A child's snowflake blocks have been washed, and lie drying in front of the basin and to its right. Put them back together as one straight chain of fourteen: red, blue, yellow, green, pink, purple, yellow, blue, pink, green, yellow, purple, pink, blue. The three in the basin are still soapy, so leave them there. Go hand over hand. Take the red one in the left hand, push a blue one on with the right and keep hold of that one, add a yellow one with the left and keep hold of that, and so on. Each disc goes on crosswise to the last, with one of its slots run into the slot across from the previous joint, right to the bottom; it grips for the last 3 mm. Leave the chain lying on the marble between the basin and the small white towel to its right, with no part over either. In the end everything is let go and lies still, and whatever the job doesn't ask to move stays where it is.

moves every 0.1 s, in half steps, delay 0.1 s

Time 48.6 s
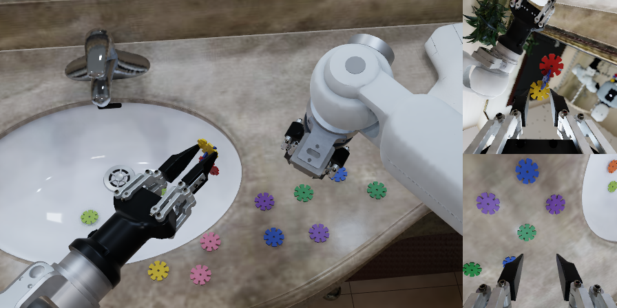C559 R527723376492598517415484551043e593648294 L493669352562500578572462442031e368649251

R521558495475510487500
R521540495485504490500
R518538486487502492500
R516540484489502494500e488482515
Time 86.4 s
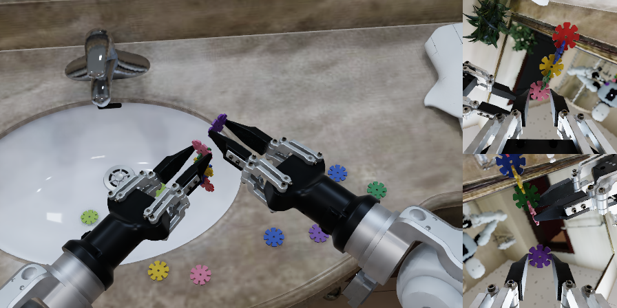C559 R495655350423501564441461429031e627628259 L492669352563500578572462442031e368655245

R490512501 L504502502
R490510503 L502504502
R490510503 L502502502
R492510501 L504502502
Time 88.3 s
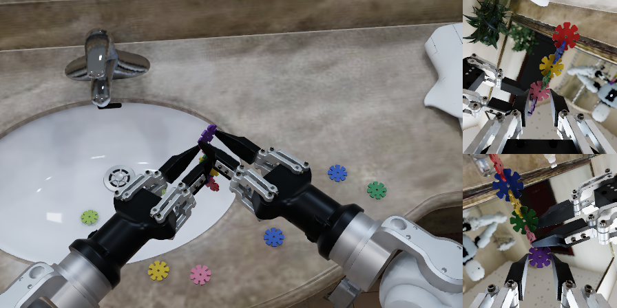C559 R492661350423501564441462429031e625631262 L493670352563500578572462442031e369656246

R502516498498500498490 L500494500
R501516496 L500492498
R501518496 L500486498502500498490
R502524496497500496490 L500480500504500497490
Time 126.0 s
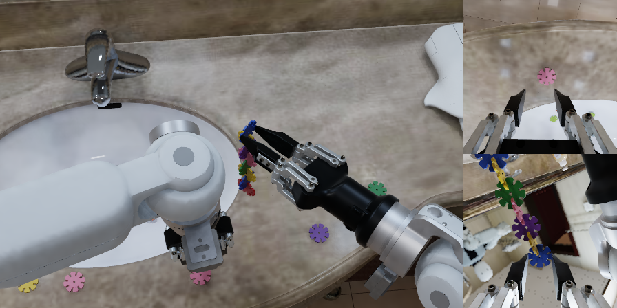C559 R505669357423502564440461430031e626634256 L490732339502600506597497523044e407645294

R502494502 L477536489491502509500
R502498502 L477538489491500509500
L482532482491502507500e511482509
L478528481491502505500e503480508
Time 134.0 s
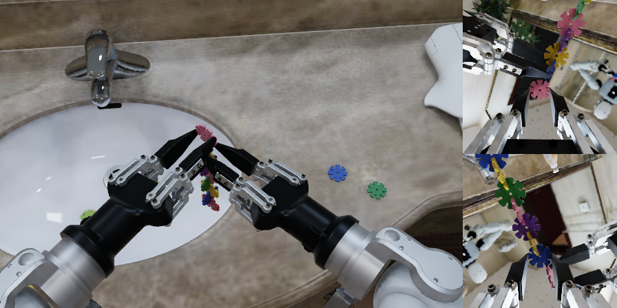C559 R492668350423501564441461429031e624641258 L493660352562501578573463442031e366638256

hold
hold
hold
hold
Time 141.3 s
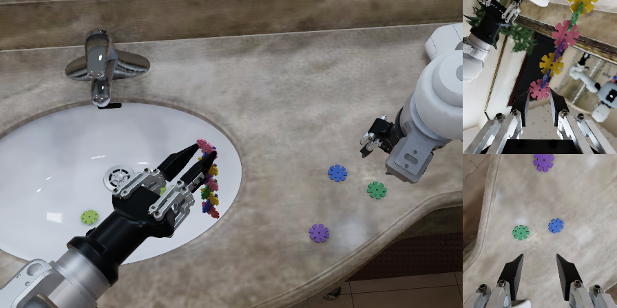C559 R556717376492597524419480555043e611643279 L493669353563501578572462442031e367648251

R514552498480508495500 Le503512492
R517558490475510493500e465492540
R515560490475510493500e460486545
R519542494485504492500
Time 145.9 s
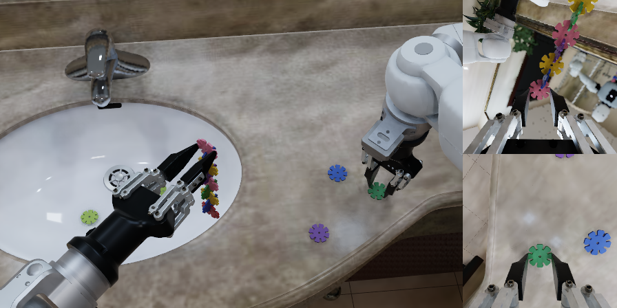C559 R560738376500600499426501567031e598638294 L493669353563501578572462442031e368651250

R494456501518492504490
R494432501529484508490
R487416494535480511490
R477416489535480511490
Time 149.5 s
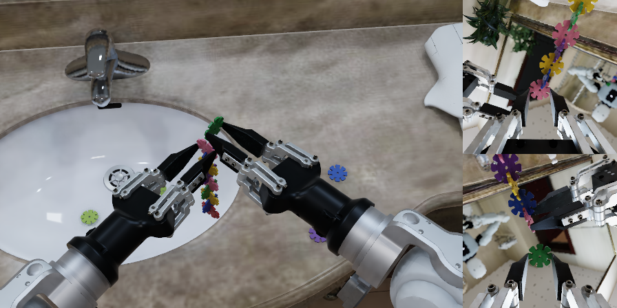C559 R494656350424501565440462430031e626633257 L493669353563501578572462442031e368651250

R488510498502498500490
R492506499
R496504499
hold
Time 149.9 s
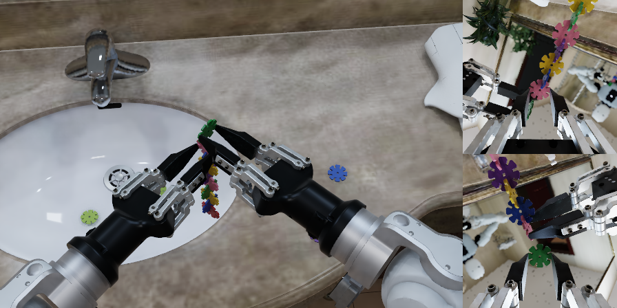C559 R492658350423501564440462429031e625635259 L493669353563501578572462442031e368651250

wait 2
R498508498498496502490
R498518498496494503490
R502522500
R502522500
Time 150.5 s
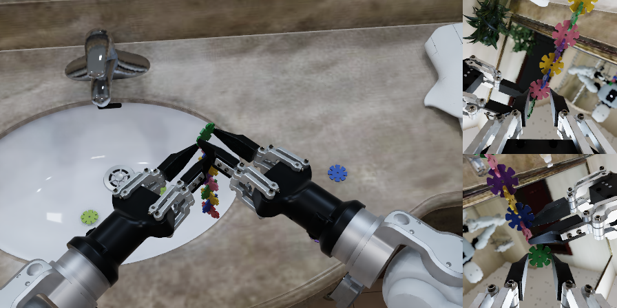C559 R492660350422501562443460428031e625636259 L493669353563501578572462442031e368651250

R500512500
R500512498498498498490 L500498500
R500512498 L500494500502498498490
R500514498 L500492500
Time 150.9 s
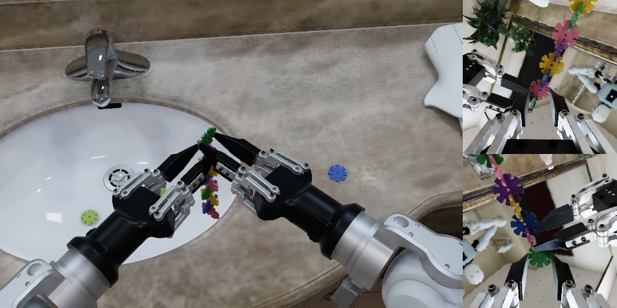C559 R492662350421501562443460428031e625636259 L493669352563501578572462442031e368651250

R500518498496500498490 L500486500
R502522496495500495490 L500480500504500497490
R502522496 L500480500
R502518496 L500482502
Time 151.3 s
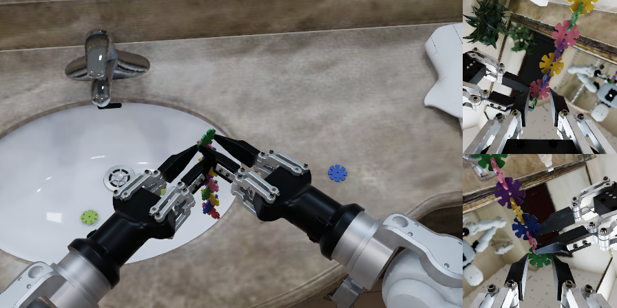C559 R492663350421502561443460428031e625636259 L493669352562500578572462442031e368651250

R502516496 L500482502
R502516496 L500482502
R502516496 L500482502
R502516496 L500482502
R502516496 L500484502
R502518496 L500484502
R502518496 L500486502
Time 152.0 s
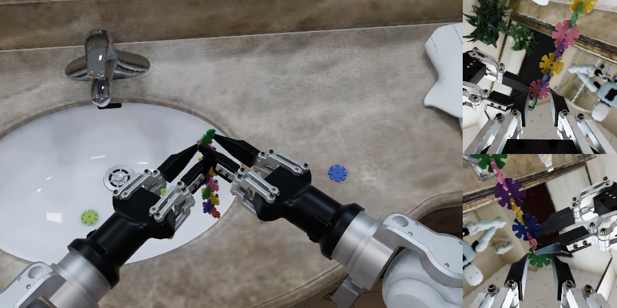C559 R492662350421501561443461428031e625636259 L493669352562500578572462442031e368651250

R502520496 L500488502
R502520496 L500490500
R502522496 L500492500
R502522496 L500492500
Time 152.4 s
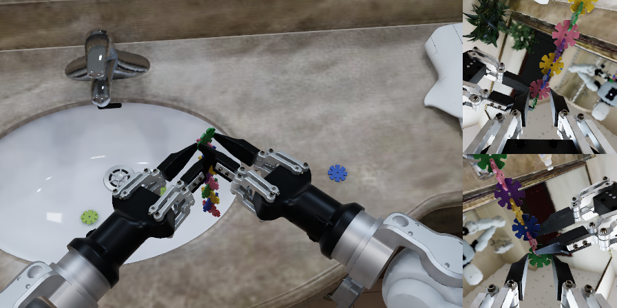C559 R492662350421501561443461428031e625636259 L493668352562499578572462442031e368651250

R502524496 L500494500
R502524496 L500496500
R504526497
R504526497
R502516498496500499490 L500508500498500502505
R500506500498500502490 L500518500496500503500
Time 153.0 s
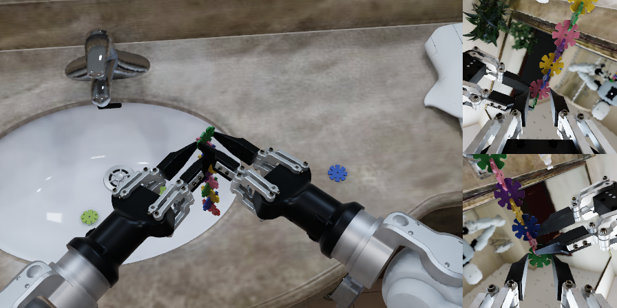C559 R492661350421500561444461427031e625636259 L493667352562498578572462442031e368651250

R500510498 L500520500496500503514
R500516498 L500522498496500503514
R500514498 L494528487496500503510
R500514498 L491528477496502503500
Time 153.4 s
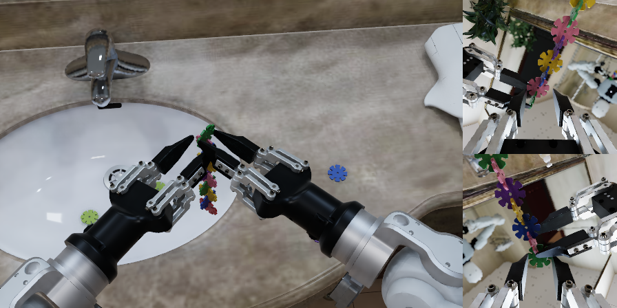C559 R492660350421499561444460427031e625636259 L492666353561498579573463442042e367650248

R502516498 L477538459485498504500
R504514499 L464548447475494505500
R504514501 L463572457465488506500
R502504502500502498490 L463598473459484507500e492500471
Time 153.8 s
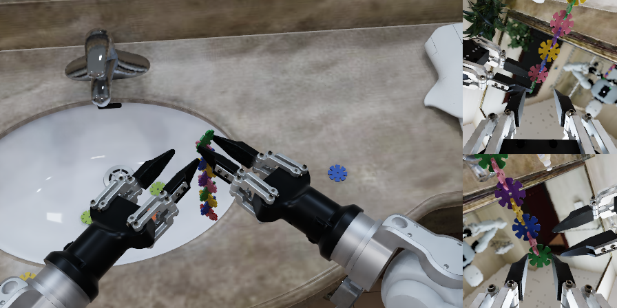C559 R492663350421501561444459428031e625637259 L485668347557505582576458450044e364647243

R500504500 L466606482457482507500e499508480
R499504496502500500490 L461608487457482509500
R497506496 L457600486457484509500
R498508498502502500490 L449592485457482509500
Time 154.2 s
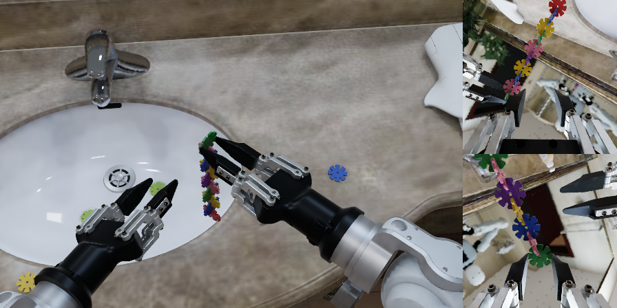C559 R492664350422501562442460429031e625637259 L477682346545528585582449473044e362646240

R498508500 L442584482457482509500
R498508498502502500490 L440580478459484507500
R498506500 L434574477459482507500
R498508498 L435572475457482509500
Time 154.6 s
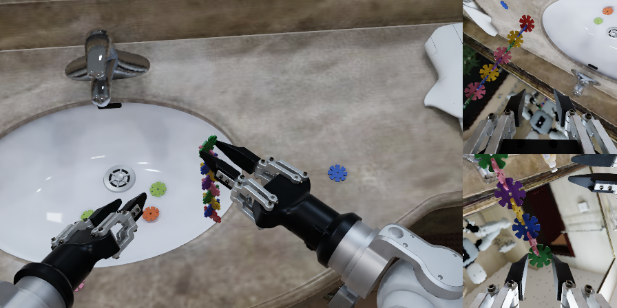C559 R492667350423501564441461429031e624638259 L465692345532550580584446499044e361643239

R498504500 L435566475459484509500
R498504500502500500490 L433566475459484507500e497496492
L429568475459484507500e499500494
Re499512494 L427568474459482507500
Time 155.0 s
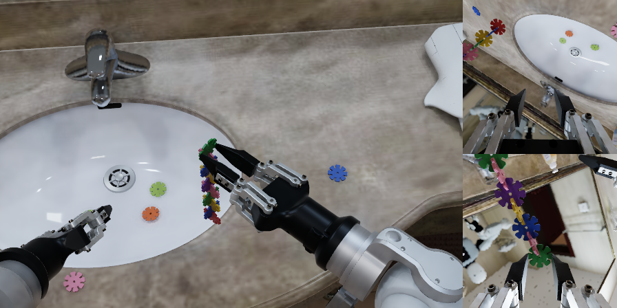C559 R492668350423501564441461429031e624639260 L454698343523567570584450520044e360641239

Re499510492 L427568474459482507500
R500496500 L429564475459484507500
R498496500 L429566475457484507500
R500496500 L430566477457482507500
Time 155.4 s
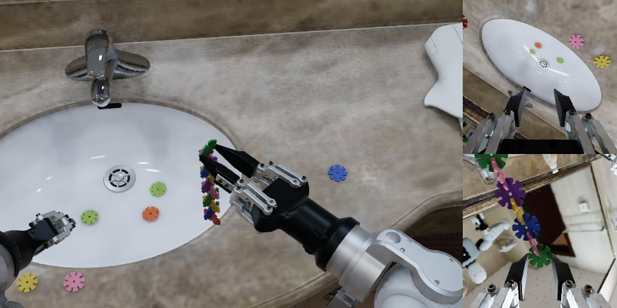C559 R492668350423501564441461429031e624640259 L439707340512585551580461546044e361641241

L432570477459482507500
L437574476459484507500
L443582474457484505500
L451586476459482505500
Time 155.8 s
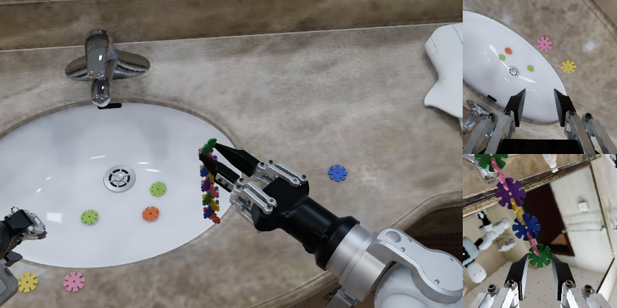C559 R492667350423500564441462429031e624640259 L429715338505595532574475563044e363642246

L467564478473490505500
L479562477475492505500
L481566473471492504500e517500539
L483570474471492502500e515494538
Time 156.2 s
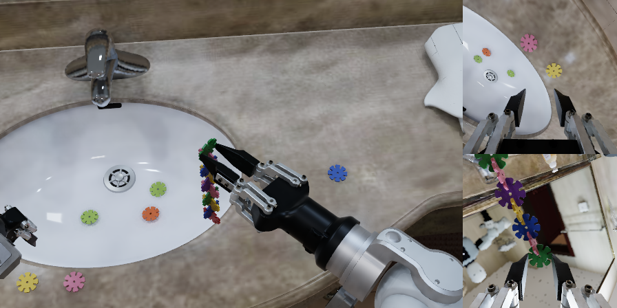C559 R492668350423500564441462429031e624640259 L425725337501599514567489574044e367645253

L478550479479496503500
L485546478483498504500
L489546476486500502500
L491546475486500502500e504486517
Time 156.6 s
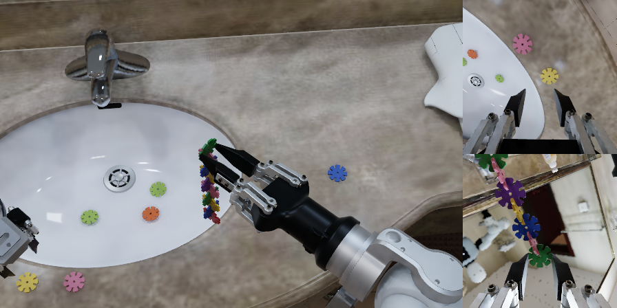C559 R492668350423500564441462429031e624640258 L423729338500600508563494577044e369644258

Re499510494 L491544473486500502500e502480518
Re499510494 L489538476488502502500
L489540476488502502500
L491540475488500502500
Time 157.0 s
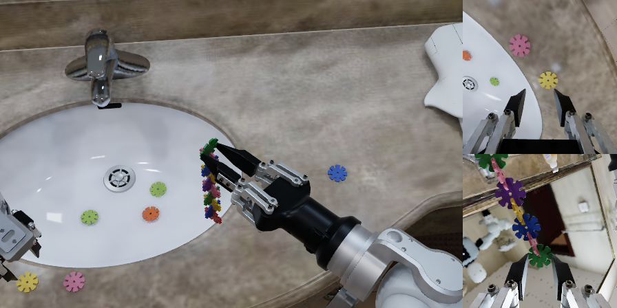C559 R492668350423501564441462429031e624641258 L422733338500600504562497579044e370641261

L493538473488502502500e502486512
L491532473490502503500e499484508
L487524478492502503500
L489522476492502501500
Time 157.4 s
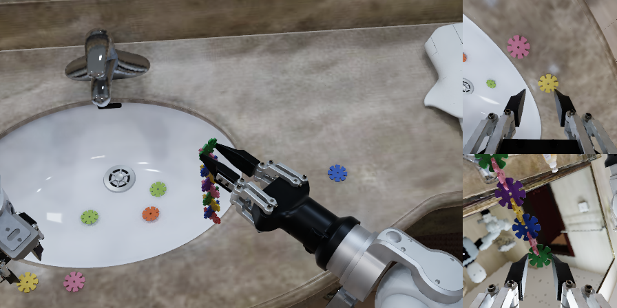C559 R492667350423500564441462429031e624641258 L423735337499600502561499579044e370640263

L491524475492504501500
L491524475492504501500
L491524475492504501500
L492516481
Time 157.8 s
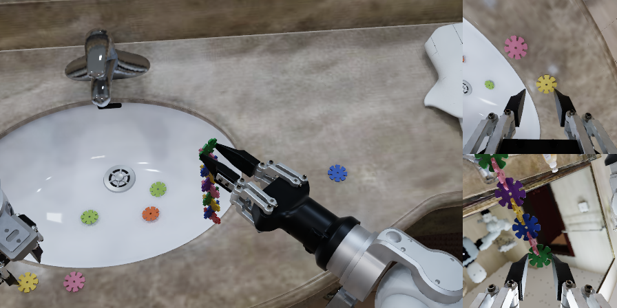C559 R492668350423500564441462429031e624641258 L422736336499600500562500579044e370640263

L496510487
L497506494
L499504496
hold
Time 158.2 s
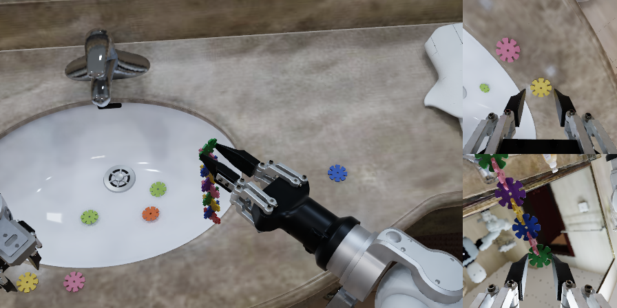C559 R492668350423500564441462429031e624641258 L422737335499600499562501578044e370640263

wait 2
L502506498
L502512498
L502512500
L500508502e499484508
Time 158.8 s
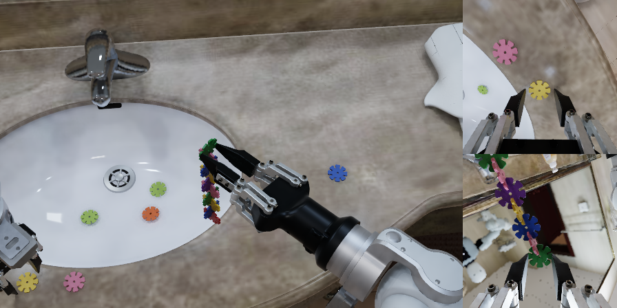C559 R492668350423500564441462429031e624641258 L422739334499600498562502578044e370640263

L500504502e499484508
hold
hold
hold
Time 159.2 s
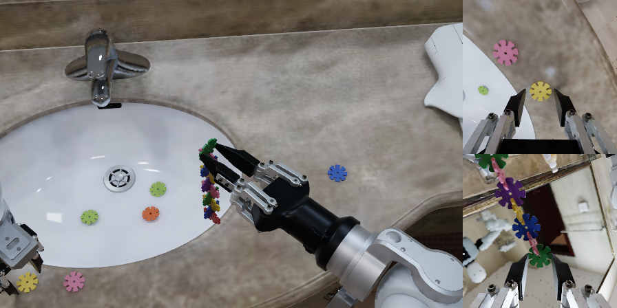C559 R492668350423500564441462429031e624641258 L422739334499600498563502578044e370639264

hold
L498502500502498502474
L498502500502498502474
L500502500500500500481
L500504498500500500488
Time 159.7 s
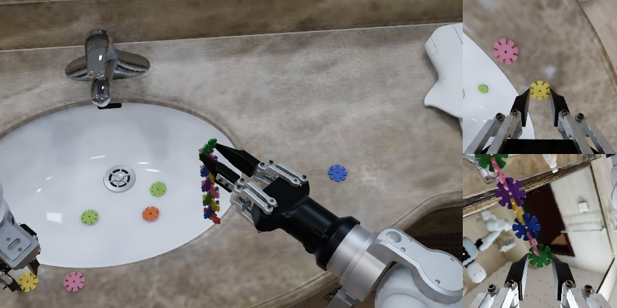C559 R492668350423500564441462429031e624641258 L422739334499600499562502578031e370639264

L500504498500500500488
L500502498500500500488
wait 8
L500498500
L500494500
L502468500512508500490
L506440503527514497490
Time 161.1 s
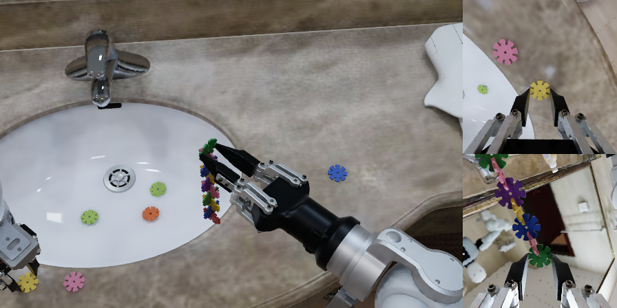C559 R492668350423500564441462429031e624641258 L421738334499600500563501578031e369638262

L522422505533518496490e461458445
L533416506535520496490e467462445
L541414507537522497490
L544418506537522495490
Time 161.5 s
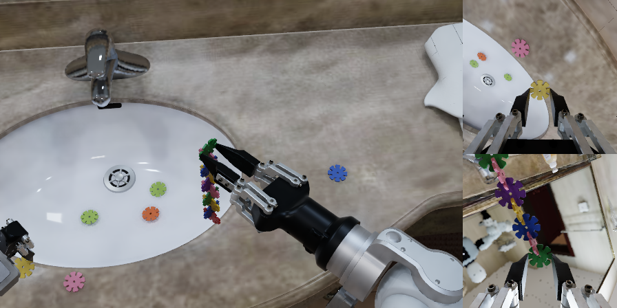C559 R492668350423500564441462429031e624641258 L425722336502597526573481566031e362631251

L554420507537522495490
L554422507535520496490
L558424507535522496490
L555424509537520497490
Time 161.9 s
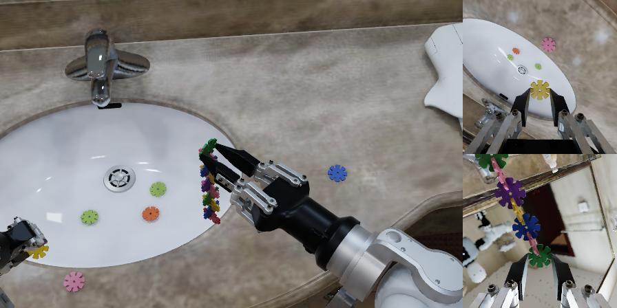C559 R492668350423500564441462429031e624641258 L433709337509589546580466550031e359628243

L558426505537520495490
L560430504535522494490
L556432503533520496490
L554430503533520496490
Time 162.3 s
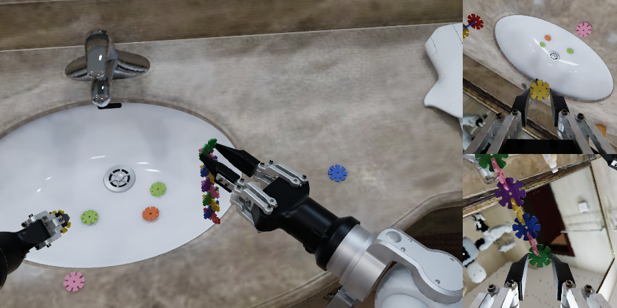C559 R492668350423500564441462429031e624641258 L444695340519574565585454527031e357627236

L554430503535520496490e497506475
L554432503535518496490e499510480
L556430503535520494490
L554428505535520496490
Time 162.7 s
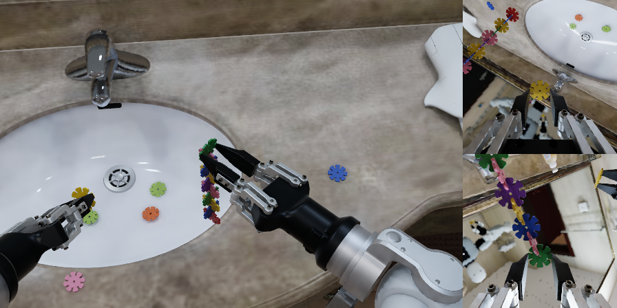C559 R492668350423500564441462429031e624641258 L457679342533552579586448498031e356627232

L550432506535518496490
L556432505533520496490
L560438508533520496490
L561438512535520494490
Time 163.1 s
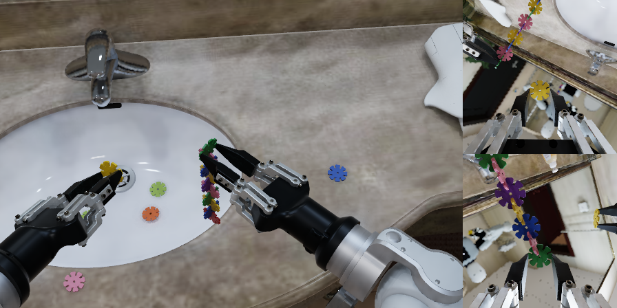C559 R492668350423500564441462429031e624641258 L468664344546531584583451473031e357629233

L561454514533518496490
L560462520531516496490
L543478514521512497490
L536490517518510498490e515536528
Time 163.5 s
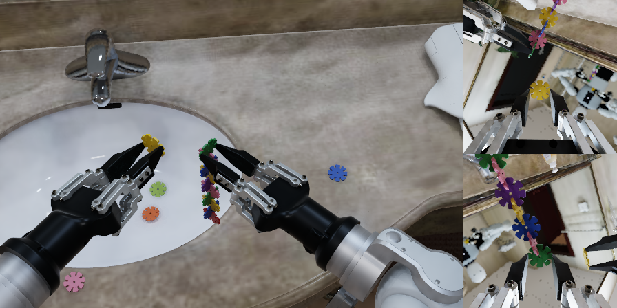C559 R492668350423500564441462429031e624641258 L479657346555514582577456455031e359633239

L544492520522512499490e520542535
L542494521521510497490
L524496517512506498490
L519506510
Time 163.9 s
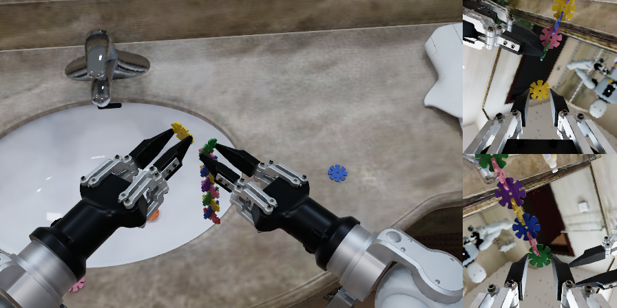C559 R492668350423500564441462429031e624641258 L487656349562502579573462444031e362639246

L517508510
L515510508
L511508507
L511506506
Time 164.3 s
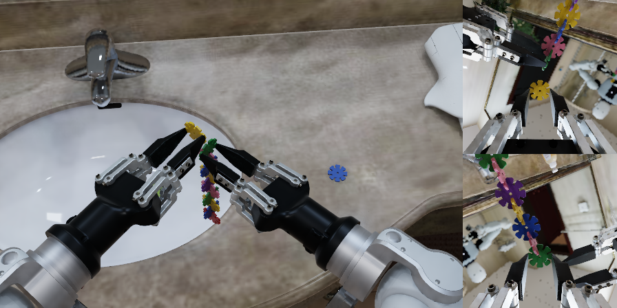C559 R492668350423500564441462429031e624641258 L491659351562502578573462443031e364642249

L511504506
L509504505
L509504505
L506502503
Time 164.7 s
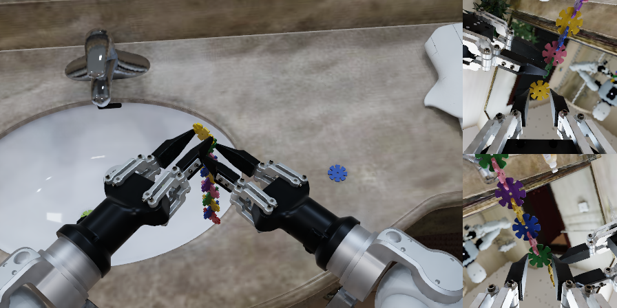C559 R492668350423500564441462429031e624641258 L493660352562502578573462443031e365644251

L502496502
L500494502
L500494500
L500494500
L502494500
L502494500
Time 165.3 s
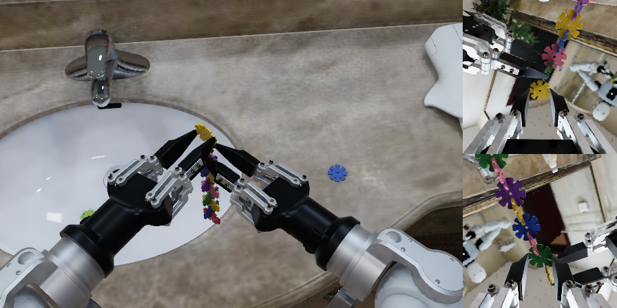C559 R492668350423500564441462429031e624641258 L493661352562501578573462443031e366644252

L500496500
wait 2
L502500498504502499490
L502504498
L500518500
L502520500
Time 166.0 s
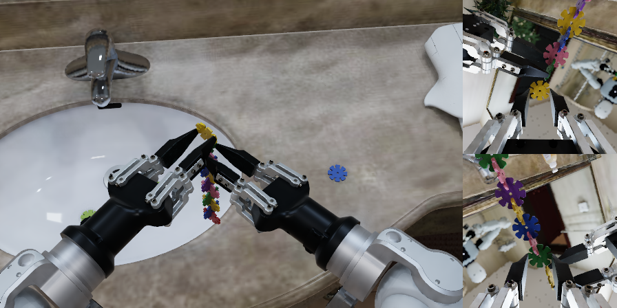C559 R492668350423500564441462429031e624641258 L493660352563499578572463441031e366645252

R500496500 L502522500
R500494500502500500490 L500520500
R500492502 L500516498498500502490
R502488502504502502490 L498520498498500504490
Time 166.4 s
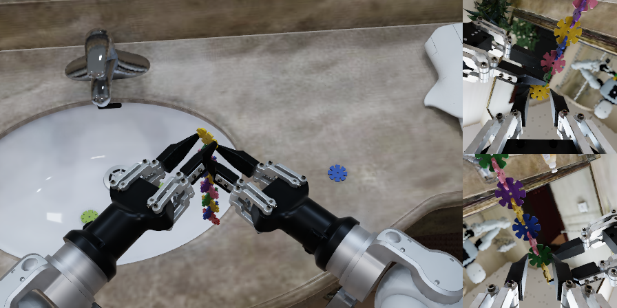C559 R492667349423501564441462429031e624641258 L493663352563498578572463441031e367646252

R502482502 L498526498495500505490
R500482500 L498526498493500505490
R498482500 L498524498494500503490e499508492
R498484502 L496520499e501508492
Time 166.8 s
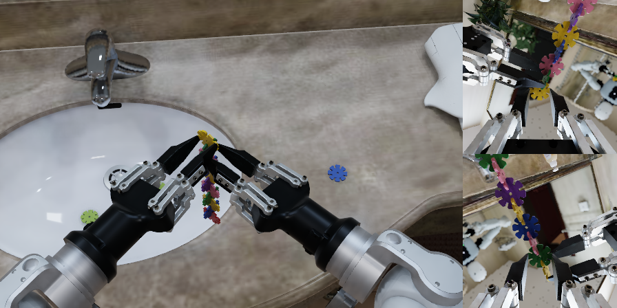C559 R492667349423500564441462429031e624641258 L494664352563500578572463441031e367646252

R498484502 L496520499
R500484502 L498520500
R500484502 L498520500
R500484502 L498520500
R500486502 L498522500
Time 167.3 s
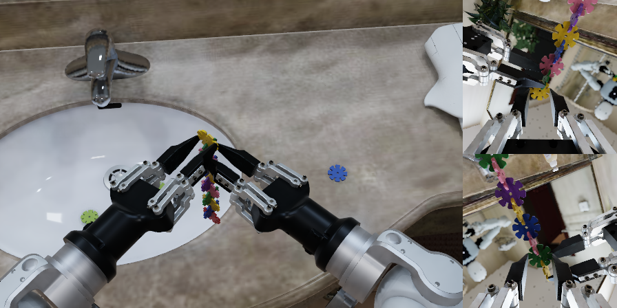C559 R492667349423500564441462429031e624641258 L493663352563499578572463441031e367647251

R500488502 L498522500
R498490500 L496524499
R498492500 L496526498
R500494500 L496526498
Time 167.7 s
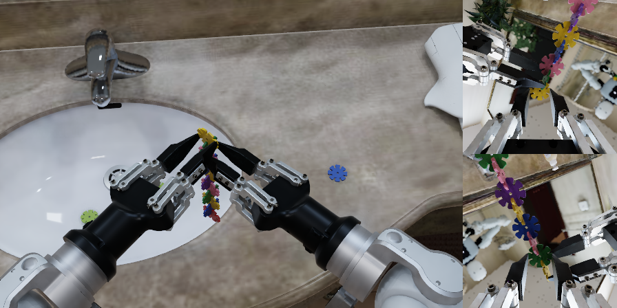C559 R492666349423500564441462429031e624641258 L493662352563499577572463441031e367647251

R500496500 L498528500496500503490
L498528500496500503490
L496530499494500503490
L496530498493500505490
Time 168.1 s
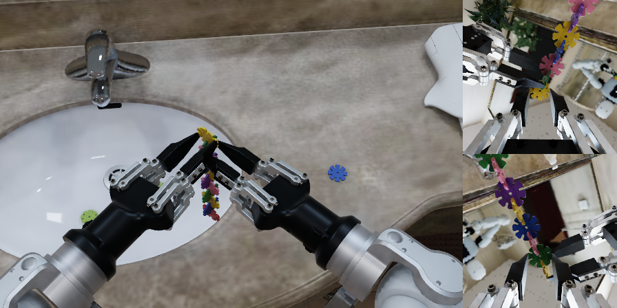C559 R492666350423499564441462429031e624641258 L494662352563498577572463441031e367647251

L496530498493500505490
L498532500493500505490
L498532500494498503490
L498532500494498503490
